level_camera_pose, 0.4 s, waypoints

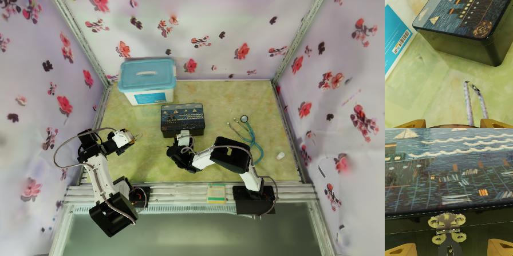R -47 879 460, -2 24 97, 100 1 2, 39. L -291 765 394, 55 46 69, 55 43 -72, 29. Camera 950, 0 87 50, 100 0 0
R488720365498524597600501502039 L427691349555546569555543428029

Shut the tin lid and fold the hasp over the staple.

R488712365496533594600498505040 L427691349555546570554544428020
